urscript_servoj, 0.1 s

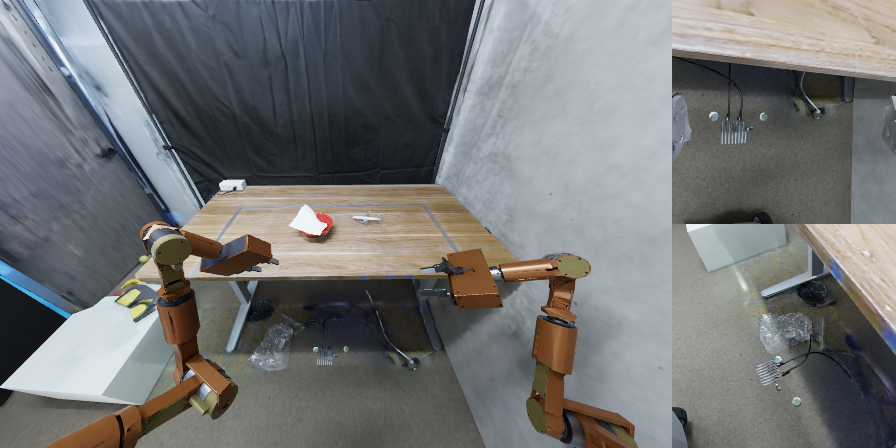R joints 144 -77 -59 -111 69 112 -37, 609 -255 120, 26 80 -54, 93 -36 -10, 76. L joints 16 103 -87 -117 -9 126 -43, 668 215 118, 41 -40 -82, 3 -89 46, 59. Base. Camera 289 -1 579, 79 0 -62, 0 -100 0
servoj([2.5172, -1.3411, -1.0271, -1.9389, 1.2001, 1.9557, -0.6399]) # right
rq_move(24) # right
servoj([0.2714, 1.7946, -1.5188, -2.0379, -0.1601, 2.2055, -0.7462]) # left
rq_move(76) # left
set_base([0.000, 0.000, 0.0000])

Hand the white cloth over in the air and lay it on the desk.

servoj([2.5690, -1.3664, -1.0322, -1.8834, 1.3205, 1.9336, -0.7124]) # right
rq_move(28) # right
servoj([0.2155, 1.8062, -1.4646, -2.0103, -0.1848, 2.1391, -0.8737]) # left
rq_move(78) # left
set_base([0.000, 0.000, -0.0002])
